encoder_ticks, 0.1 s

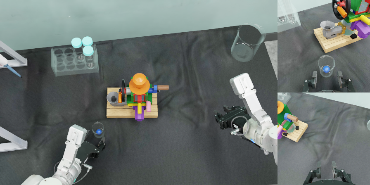R joints 50 76 -65 -125 96 35 -32, 443 -210 174, 66 26 -71, 37 -93 1, 24. L joints -10 59 50 -106 -55 8 11, 452 173 34, 75 -43 -50, -50 -87 0, 48. Camera 86 69 1083, 44 -5 -90, -11 -99 0
2611,2908,1310,620,3139,2445,1688,24,1938,2716,2622,845,1417,2135,2172,48

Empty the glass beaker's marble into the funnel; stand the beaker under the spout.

2611,2908,1310,620,3139,2445,1688,24,1925,2696,2624,865,1423,2140,2168,49
